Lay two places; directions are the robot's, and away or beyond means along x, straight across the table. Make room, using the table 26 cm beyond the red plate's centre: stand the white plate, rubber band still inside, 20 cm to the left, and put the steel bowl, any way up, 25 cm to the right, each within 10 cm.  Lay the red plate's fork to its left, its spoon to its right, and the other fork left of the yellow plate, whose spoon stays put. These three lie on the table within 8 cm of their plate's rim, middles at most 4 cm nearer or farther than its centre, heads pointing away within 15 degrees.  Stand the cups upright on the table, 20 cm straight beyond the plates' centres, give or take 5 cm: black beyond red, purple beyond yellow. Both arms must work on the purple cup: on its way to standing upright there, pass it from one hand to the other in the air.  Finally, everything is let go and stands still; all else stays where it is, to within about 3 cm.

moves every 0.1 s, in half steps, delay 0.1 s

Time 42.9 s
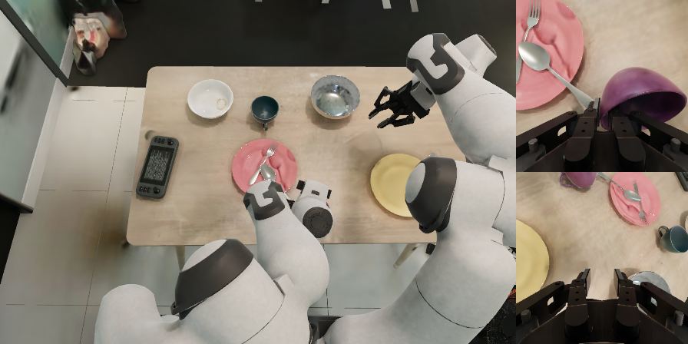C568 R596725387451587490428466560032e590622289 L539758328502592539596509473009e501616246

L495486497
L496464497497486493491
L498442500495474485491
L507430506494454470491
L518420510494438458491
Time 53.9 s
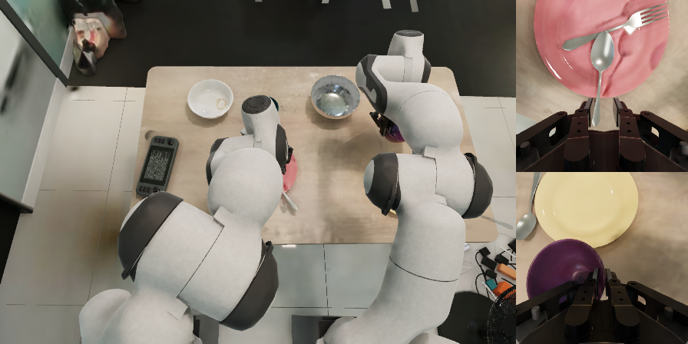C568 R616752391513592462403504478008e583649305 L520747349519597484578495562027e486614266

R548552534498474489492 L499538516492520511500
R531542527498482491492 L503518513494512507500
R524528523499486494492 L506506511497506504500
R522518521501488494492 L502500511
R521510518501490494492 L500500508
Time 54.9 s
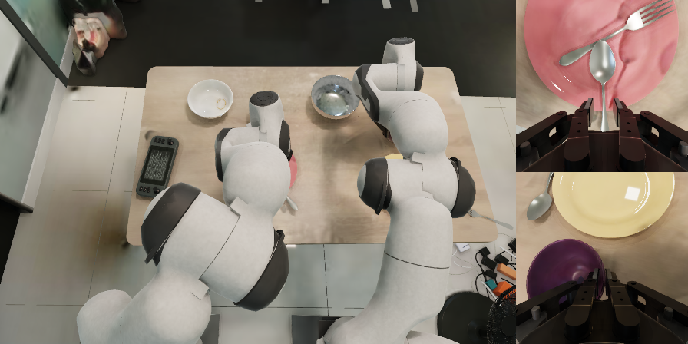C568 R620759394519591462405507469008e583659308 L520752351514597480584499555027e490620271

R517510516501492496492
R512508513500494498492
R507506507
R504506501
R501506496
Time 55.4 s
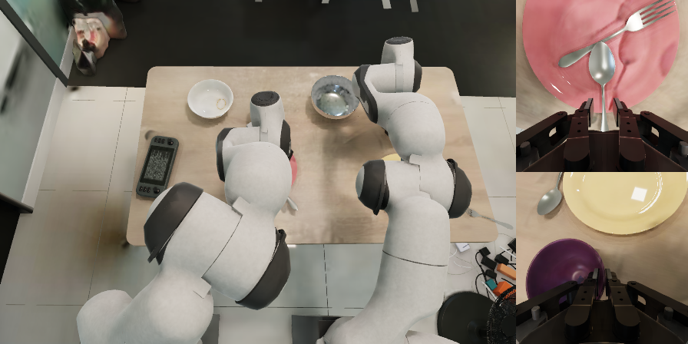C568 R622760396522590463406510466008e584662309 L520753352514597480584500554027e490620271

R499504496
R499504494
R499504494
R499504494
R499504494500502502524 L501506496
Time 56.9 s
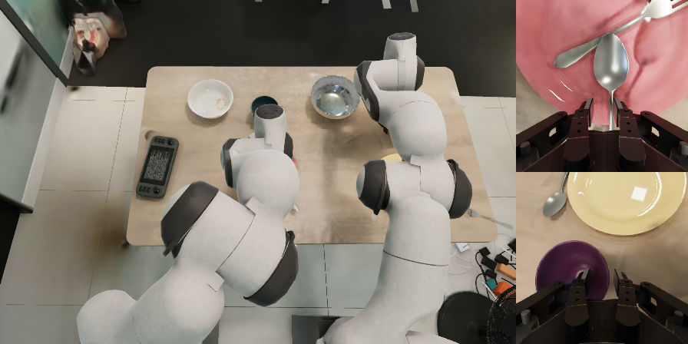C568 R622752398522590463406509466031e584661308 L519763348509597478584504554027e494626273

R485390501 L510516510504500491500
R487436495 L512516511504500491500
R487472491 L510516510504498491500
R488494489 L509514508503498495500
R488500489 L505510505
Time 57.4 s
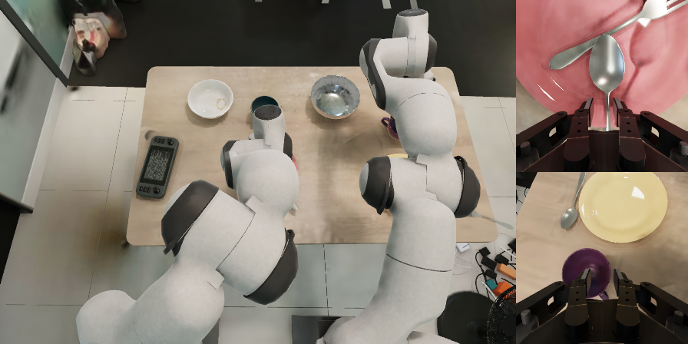C568 R622738399522591464406510467031e583656307 L520765348512597479584501554027e494626274

R488500489 L504504503
R487500491 L504498503
R489498492 L502496500
R493498494
R497498495
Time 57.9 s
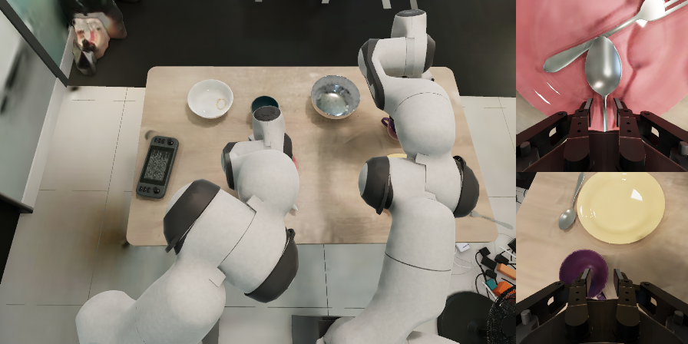C568 R620738398522590463406509466031e583656308 L521766349513597479584500554027e495627274

R499498496
R501498496
R503498496
R502496498
R502496498
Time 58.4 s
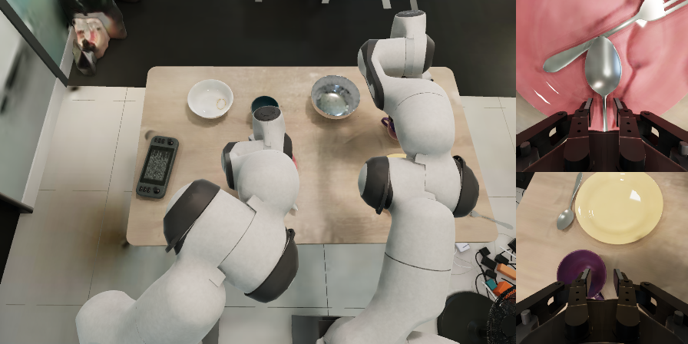C568 R621739398521590462406508467031e583656308 L521766349513597479584500554027e495627274

R500496500
R498496500
hold
hold
hold
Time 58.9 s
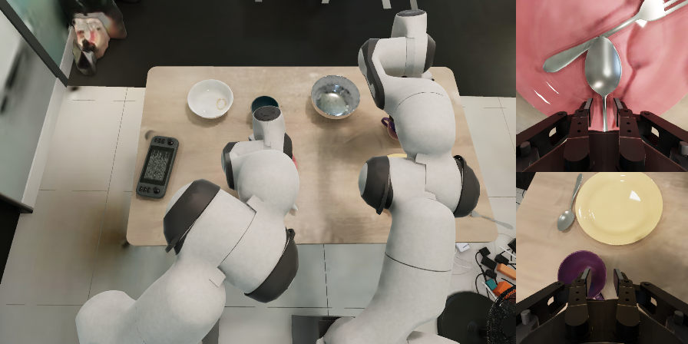C568 R620738398521590462406508467031e583655307 L521766349513597479584500554027e494627274

hold
hold
hold
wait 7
L500498498500500500473
L500498498500500500473
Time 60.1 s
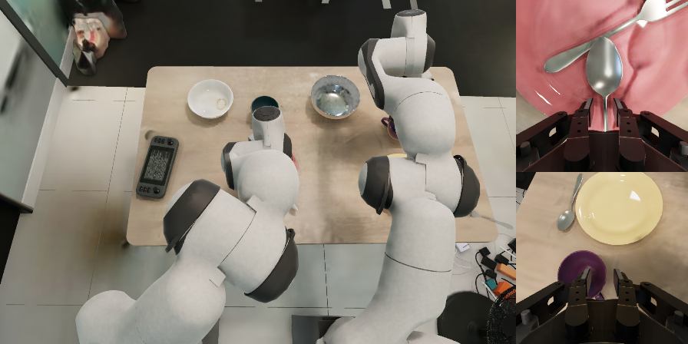C568 R620738398521590463406508467031e583655307 L521766349513597479584501554018e494627274

L502498498500500500475
L502498498500500500490
L502498498500500500494
L500498498500500500494
L500498498500500500494
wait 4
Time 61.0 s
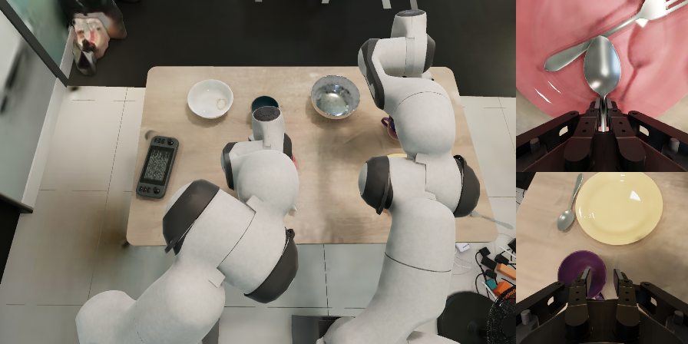C568 R620738398521590463406508467031e583655307 L521765349513597479584500554006e494626274

L500486502
L502472502500502500494
L523442515504516501494
L543418527507530504494
L583432554511550504494
L615456576515564507494
L625502591517568507494
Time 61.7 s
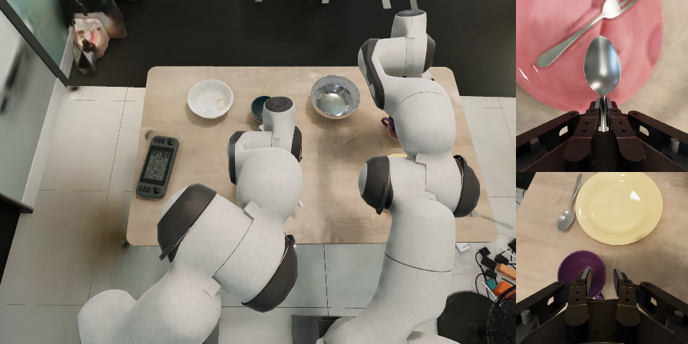C568 R620738398521590463406508467031e583655307 L534751354510598484594496535006e496627272

L623546596516568511494
L591586584514558513494
L561608570510550512494
L528606553506536511494
L508590542504524509494
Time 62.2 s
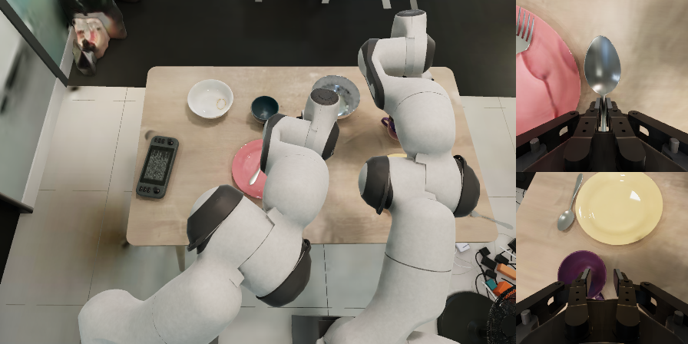C568 R620738398521590463406508467031e583655307 L550760363502599489600498505006e502637275

L499562536503514507494
L498542532504510503494
L498526530504508503494
L499522526502508502494
L499522524502508502494
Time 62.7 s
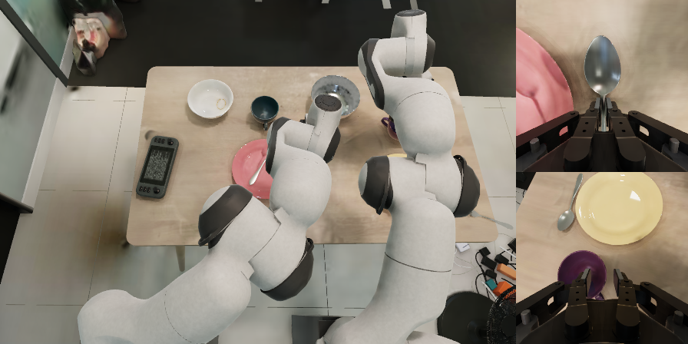C568 R620738398521590463406508467031e583655307 L550764364501599490600499503006e504643277

L498524522502508502494
L498524522502506502494
L498524522502506502494
L498522520
L501516516
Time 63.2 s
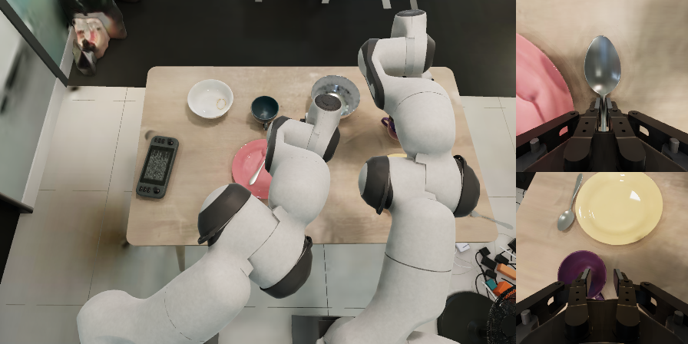C568 R620738398521590463406508467031e583655307 L549766366500599489600500501006e503644278

L504508511
L507500506
L506496501
L502494498
L499496496
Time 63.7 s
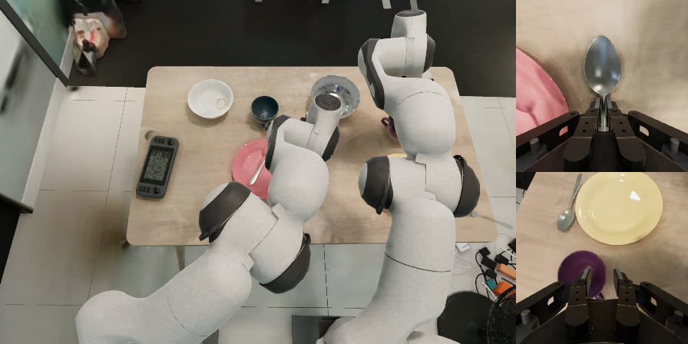C568 R620738398521590463406508467031e583655307 L550767368500600490600500500006e503647280

L497496495
L497496495
L497498495
L497498495
L497496495
L497498495
L497498495
L497498495
L497496495
L497496495
L499496496
L498494498
L500494498
L500496498
hold
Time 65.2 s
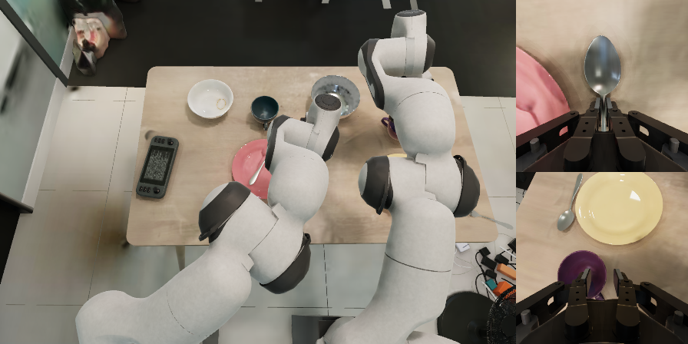C568 R620738398521590463406508467031e583655307 L549767367500600490600500500006e503646280

hold
hold
L500500502500500500519
L500500502500500500519
L500500502500500500519
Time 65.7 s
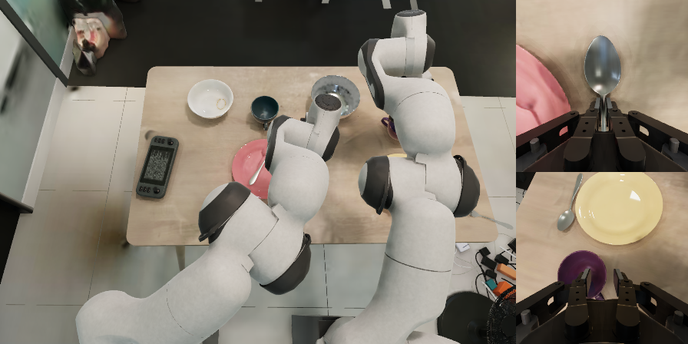C568 R620738398521590463406508467031e583655307 L549767367500600490600500500017e503646279

L500500502500500500508
L502502500
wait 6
R515502487502494500500 L500492500
R530504471504490503500 L500480500
R564510433504478509500 L484454501502510500500
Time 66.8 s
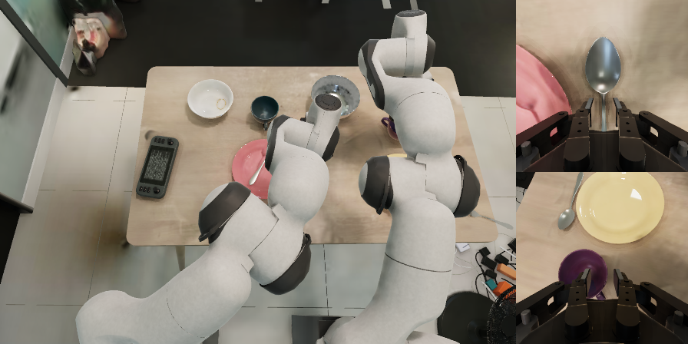C568 R622739399522591465406509466031e584652306 L549767367500600490600500500025e503645279

R560502424500478508500 L482456500502510500500
R579496390500470512500 L466436497502518498500
R595494364502462513500 L426432493502532498500
R607498344505452515500 L389430492504544499500
R615502327507450518500 L357440489507552497500
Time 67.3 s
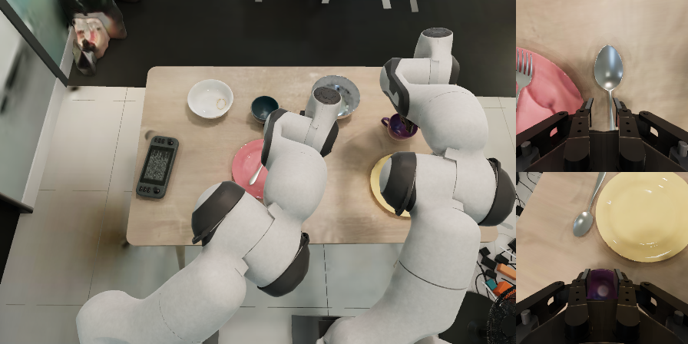C568 R640743387520595474413505452031e590638299 L543757369498600494599501487025e500638277

R614504319506448520500 L340452486507556495500
R609504322506448520500 L340472482505554495500
R602506329509446518500 L349488480505552495500
R596508340511446518495 L387498481503542495500
R592510347510448520495 L424504485503532496500
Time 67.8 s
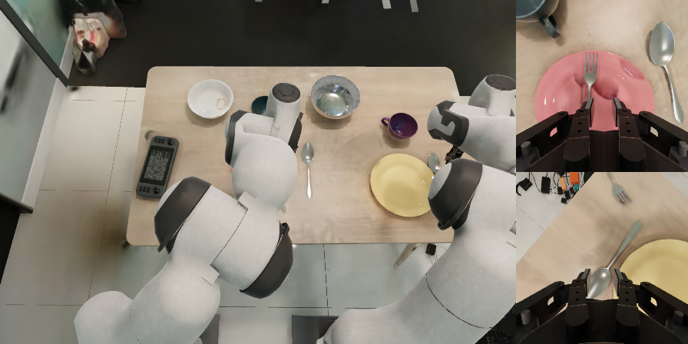C568 R671747355514598487433500426029e604623282 L512752369498600499590501456025e491624275

R591512351510448520494 L466502487501520496500
R594514358512450523500 L491500492501512496500
R590522367512450521500 L503496496501508496500
R589528375512452521500 L502494500501506496500
R561530408511460517500 L498494502501506496500
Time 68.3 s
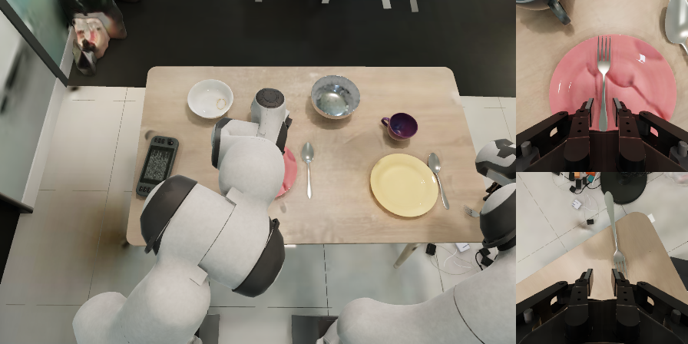C568 R694750328504600496456499410026e616620270 L510753368499600500587501451025e488622275

R537534440510468512500 L495494503500506498500
R508526479507478507500 L494494501
R489518506503484505500 L496494501e484492507
R482510517502488502500
R484504517502490502500
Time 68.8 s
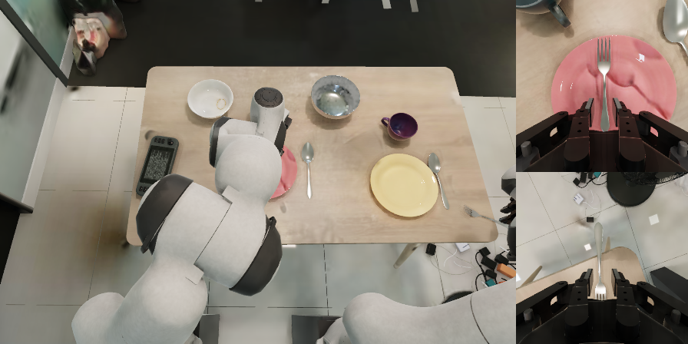C568 R698754322501600499464500407026e622622264 L509752368499600500586501449025e487621275

R489504512500492502500
R493504507500492502500
R493504505500494502500 L502504498
R495504503
hold
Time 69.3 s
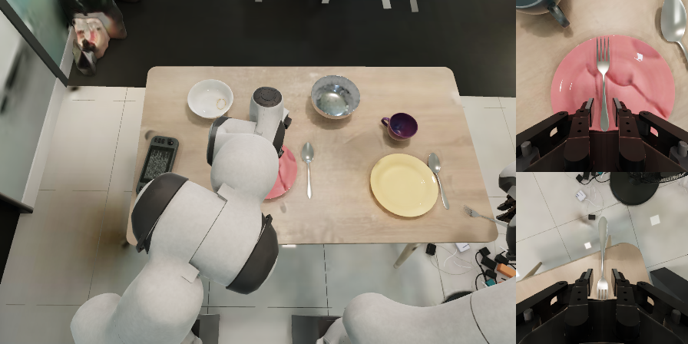C568 R697754323500600500467500406026e622622265 L510752368500600500586500449025e486620276

hold
hold
hold
hold
hold
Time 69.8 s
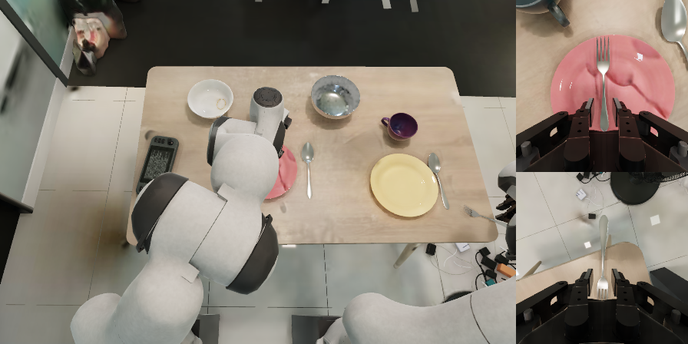C568 R697754323500600500467500406026e622622265 L510752368500600500586500449025e486620276

hold
hold
R498512500 L503516505
R494526501 L505530507500498500500
R491550502 L508556512
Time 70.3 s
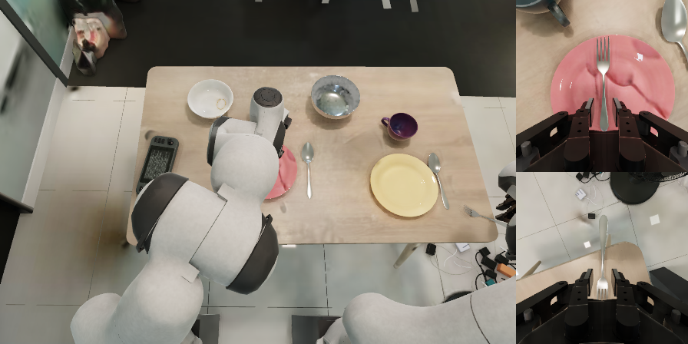C568 R696756323499600499467499406026e623623266 L510753368500600500586500449025e486622277

R493568505500502498500 L507580514500496500500
R499568506 L507584516
R503562505 L509578518
R507542506 L510558520499496496500
R509524506 L512538521499496494500
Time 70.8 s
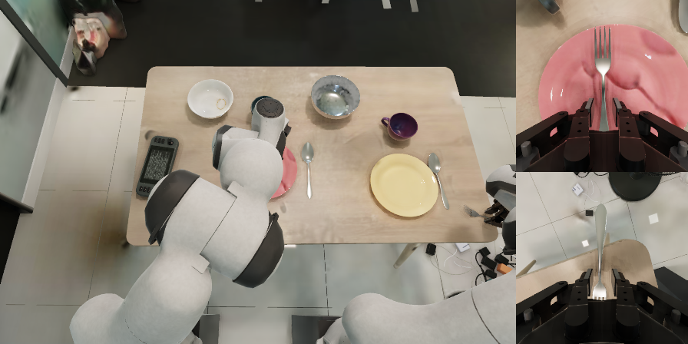C568 R694767323498600499468498405026e625628268 L509764367497600500586503450025e488626279

R509508506503504496500 L512522521499496494500
R507500506 L513512519499496494500
R507498506 L513510519499496494500
R505498503 L511512517499496494500
R504500503 L511512515497496493500
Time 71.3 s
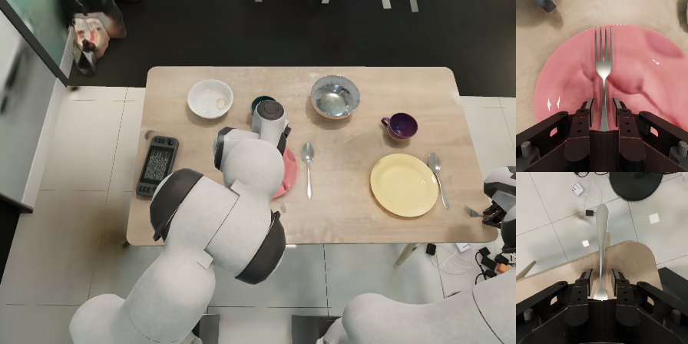C568 R695768323499600499467499405026e626629268 L510765368498600501587502450025e489628280

R504500503 L508512512497498495500
L504512509
L503508505
hold
L501498496
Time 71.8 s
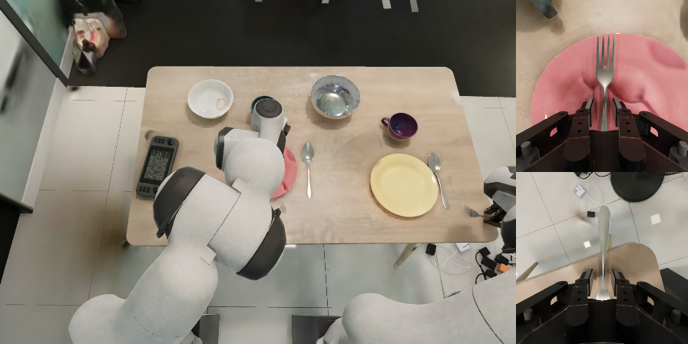C568 R696768324500600500467500406026e626629268 L511767370500600500588500452025e490630282

L501494496
L499494496
L499494496
L499494496
L499494496
L498494498
L498494498
L498494498
L498494498
L499494496
L499496496
L497496495
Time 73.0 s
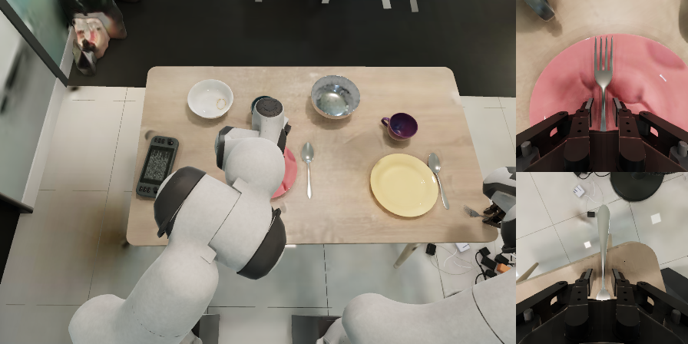C568 R695768324500600500466500406026e626629269 L511767370500600499587500451025e490630282

L497498495
L497498495
L497500495
L496500497
hold
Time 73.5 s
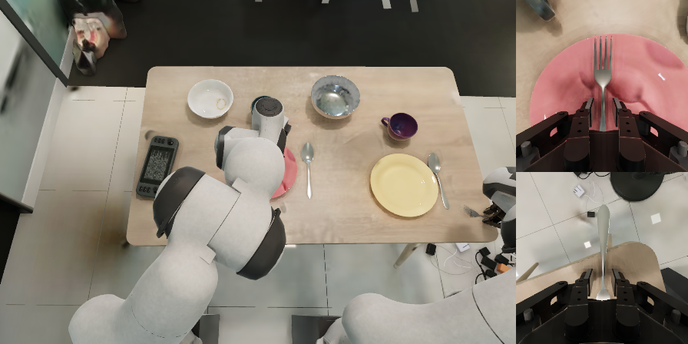C568 R695768324500600500466500406026e626629269 L511766370500600499587500451025e489630282

hold
hold
hold
R500498498500500500474 L500500500502500500475
R500498498500500500474 L500500500502500500475
R498498498500500500475 L500500500502500500476
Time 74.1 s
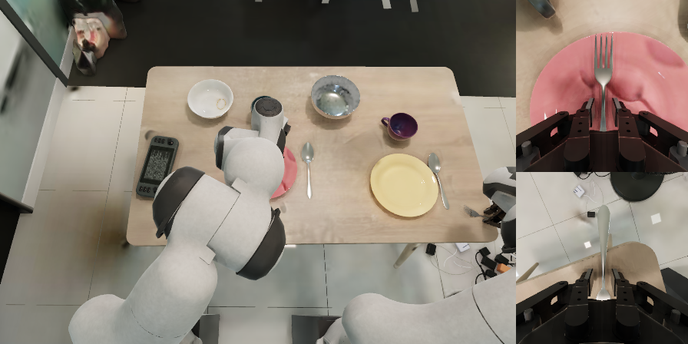C568 R695768324500600500466500406010e626629268 L511766369500600499587500451009e489630282

R498498498500500500490 L500500502502500500491
R500500498500500500495 L500502502502500500494
R500500500500500500495 L502502502502500500494
R502500500500500500495 L502502502502500500494
hold
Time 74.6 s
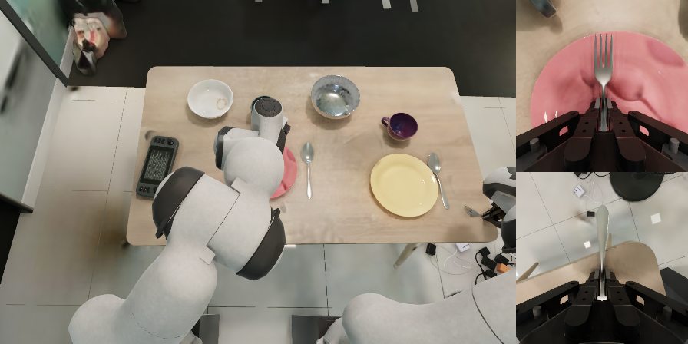C568 R695768324500600500466500406005e626629268 L511766369500600499587500451006e489630282

hold
hold
hold
R502488500 L500492500
R500476500 L500484500
R478448506498510500495 L488458498500494500494
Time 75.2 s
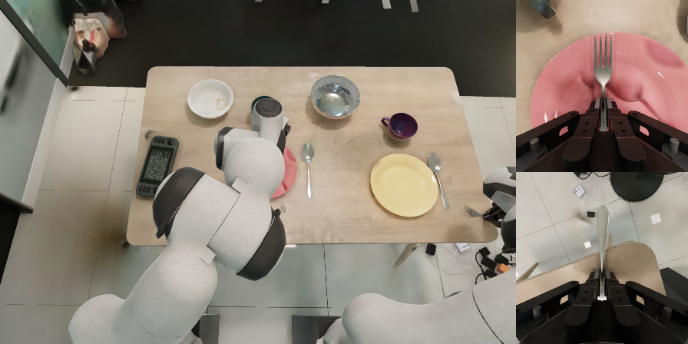C568 R696766324500600501465501406005e624627268 L511766370500600500587500451006e489628281

R453424509498518500495 L476434495500488500494
R404426519498532502495 L441426488498474500494
R362434527496542501495 L411428478498464500494
R332458531495548503495 L382452468496456499494
R320476533496550501495 L367476463496452499494
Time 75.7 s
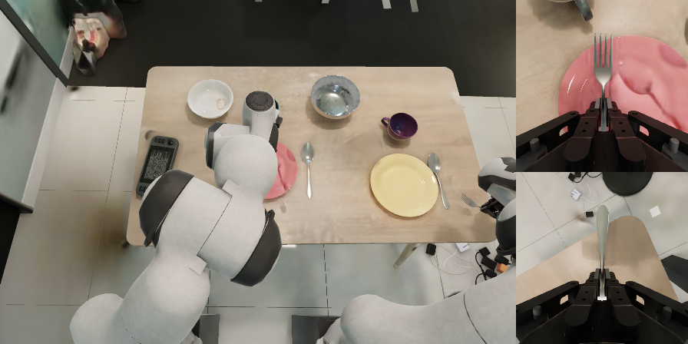C568 R678755330501600499445500417005e614618269 L497756370499600502594502466006e485622278

R322490533498552502495 L371502464496450497494
R328498533500552500495 L380520470498452498494
R334500532502554500495 L404534479501456496494
R338500533502554500495 L427540487501462496494
R338498535502554500495 L456542495501470496494
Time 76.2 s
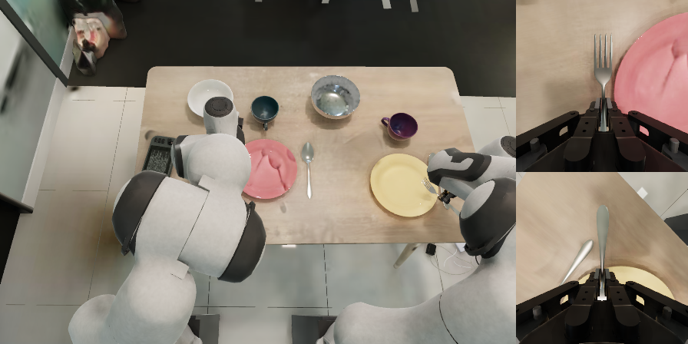C568 R645755338502600497420499440005e598611272 L475759364499600501600501491006e480618278

R339496537502554500495 L479544502500476498494
R339498537500554500495 L496544507500484498494
R341500537500554502495 L503546513500490500494
R343506538500554502495 L505540515500492500494
R345510540502554502495 L503534517500494500494
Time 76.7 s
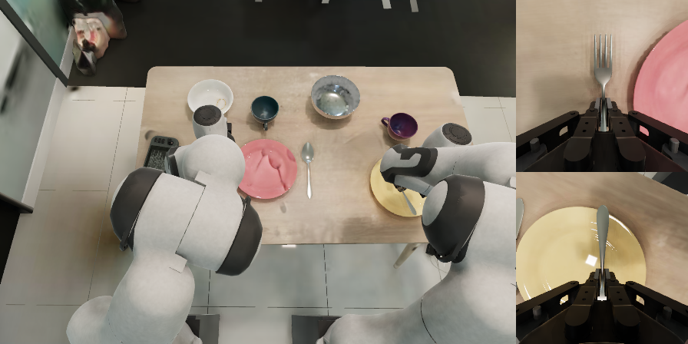C568 R616756345501600495405500467005e586608275 L473764362500600501600500497006e479619280

R362522535502550500495 L504526519500494500494
R377530532500546500495 L504520521500494498494
R414542523500538500495 L503518523500494498494
R443554521500530502495 L503518523
R474558515500520502495 L504518521
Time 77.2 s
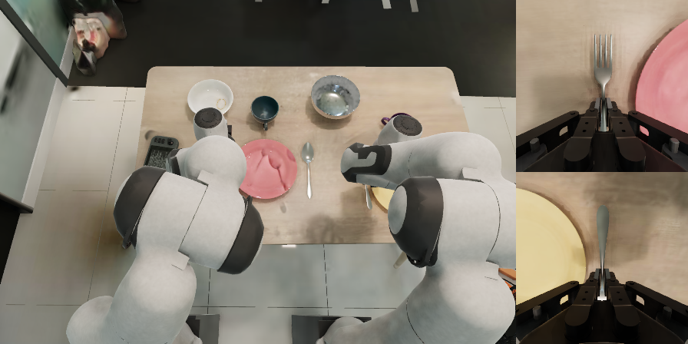C568 R591760349501600496400501495005e576610279 L473765362500600502600500498006e480621281

R495558513500514502495 L504516521
R503548515500508502495 L503514517
R502536519 L502510511
R502526523 L502504502
R501518525
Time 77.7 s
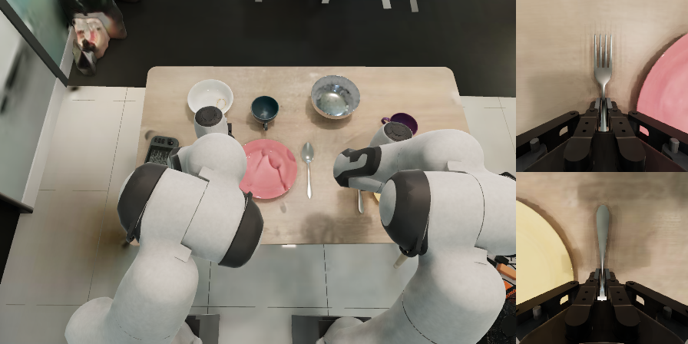C568 R591765348501600495400501498005e575612282 L473768365500600502600500500006e480623283

R500516522 L501496496
R500516522 L501496496
R500516520 L501496496
R500516518 L501496496
R500514512 L501496496
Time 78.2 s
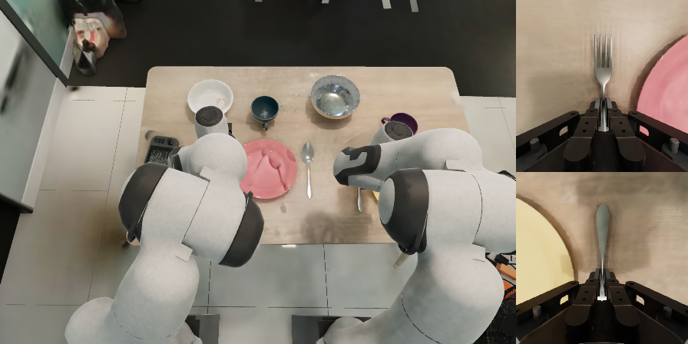C568 R591766351500600496400500501005e575614284 L473768365500600502600500500006e480623283

R498508508 L501496496
R498502502 L501496496
R496496499 L501496496
R496494497 L501496496
R499494496 L501496496
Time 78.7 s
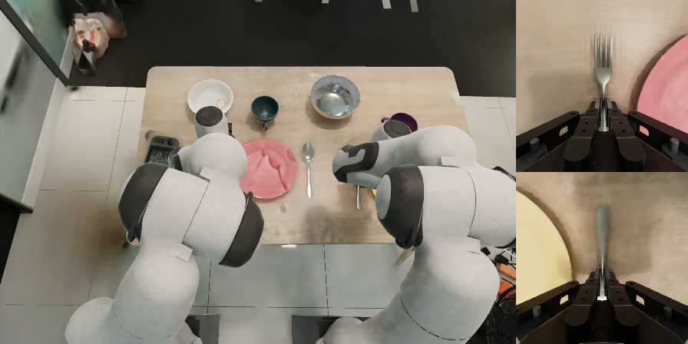C568 R591767352500600496400500500005e575615285 L473768365500600502600500500006e480623283

R499494496 L501496496
R499494496 L501496496
R499494496 L501496496
R501494496 L501496496
R501494496 L500496498
R501494496 L500496498
R501494496 L500496498
R501496496 L500496498
R501498496 L500496498
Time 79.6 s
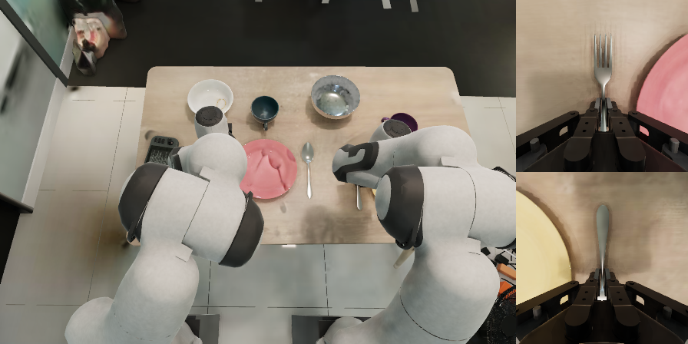C568 R591767352500600495400500500005e575615285 L474767365500600502600500500006e480623283

R501500496 L500496498
R501500494 L498498498
R501500494 L499500496
R499500496 L497500495
hold
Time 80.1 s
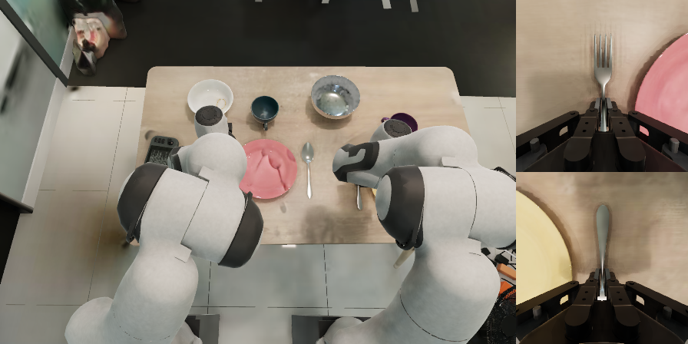C568 R591767351500600495400500500005e575615285 L474767364500600501600500500006e480623283

hold
hold
hold
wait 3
R500502500500500498520 L500500502500500500519
R500502500500500498520 L500500502500500500519
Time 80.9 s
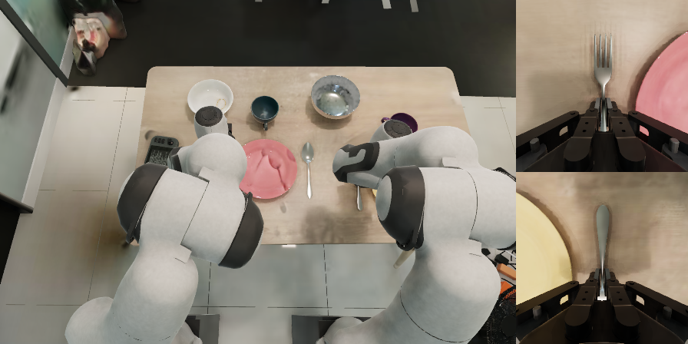C568 R591767351500600495400500500005e575614285 L473767364500600501600500500006e480623282

R500502500500500498520 L500500502500500500519
R502502500500502500509 L500500502500500500509
hold
R504502501
hold
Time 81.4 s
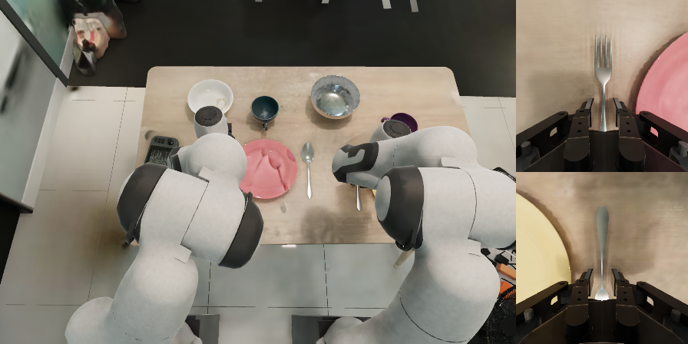C568 R591767351500600495400500499025e575614284 L473767364500600501600500500025e480622282

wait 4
R500482502 L500482502
R500462502 L500462502
R500402502 L502402500
R498346498 L503350496
R497300493 L502306490
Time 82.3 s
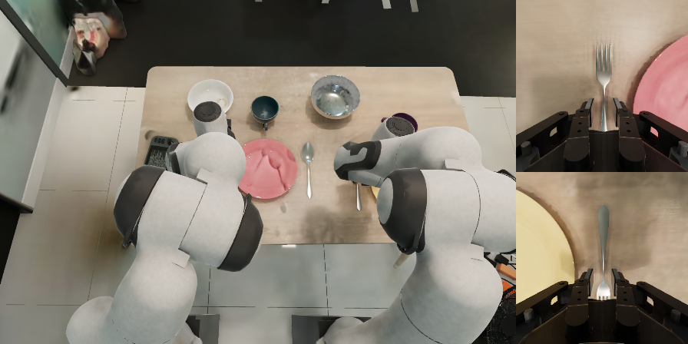C568 R592755353499600496400499501025e575609276 L473754367499600502600501500025e476616276

R497274487 L504284482
R496306481 L503320476
R498352477 L501364474
R500422478497498495500 L498430477
R504474480495498493500 L495476483
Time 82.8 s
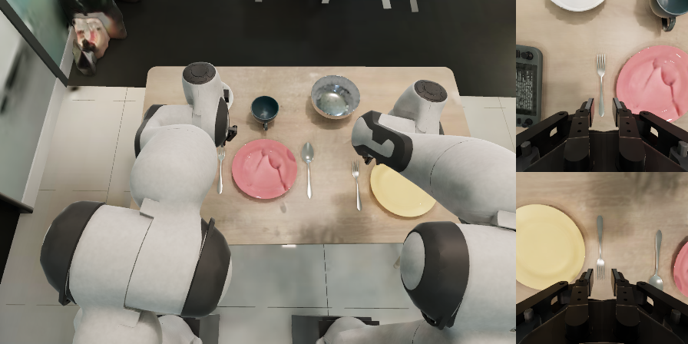C568 R590724353497600498400497501025e574598259 L474724366503600502600497500025e468603263

R505504485495496493500 L494502489499500506500
R507512487493496493500 L493510493498500508500
R507510493495498493500 L495508497500500508500
R509506498497498493500 L494504501500500508500
R506504499 L495502503
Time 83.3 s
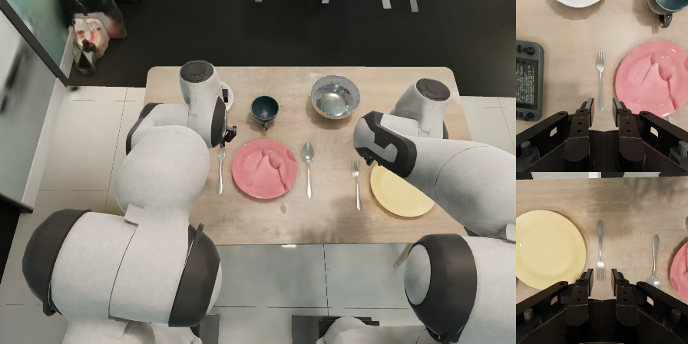C568 R591724351499600496400499500025e574597255 L474724364501600501600499500025e466602261

R504504501 L495502505
R502504500 L497502505
L497502505
L499502504
L499502504
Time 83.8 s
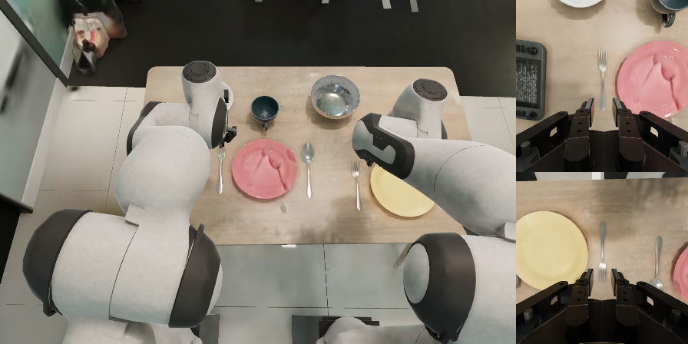C568 R591724351500600495400500500025e574597256 L474724364500600501600500500025e466602261

L499502504
R501498504 L499502504
R501498504 L499502504
R501498504 L499502504
R501498504 L499502504
R501498504
R499498504
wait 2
